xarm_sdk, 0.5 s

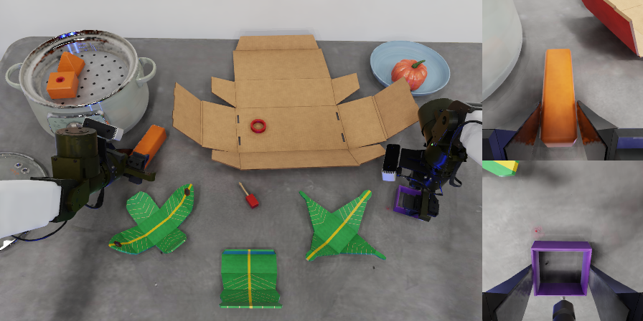R 375 -340 16, -1 -1 -100, 94 -35 0, 53. L 469 210 37, 73 -32 -61, -39 -92 2, 34. Camera 1 9 689, 57 -1 -82, -1 -100 1
right.set_servo_cartesian([375.0, -340.0, 16.2, -179.8, 0.4, 69.4])
right.set_gripper_position(510)
left.set_servo_cartesian([468.8, 210.2, 37.3, 178.3, -52.6, -21.7])
left.set_gripper_position(327)

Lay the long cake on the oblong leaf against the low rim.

right.set_servo_cartesian([375.0, -340.0, 16.2, -179.7, 0.5, 69.4])
right.set_gripper_position(114)
left.set_servo_cartesian([418.6, 191.2, 76.7, 179.8, -54.3, -32.6])
left.set_gripper_position(0)
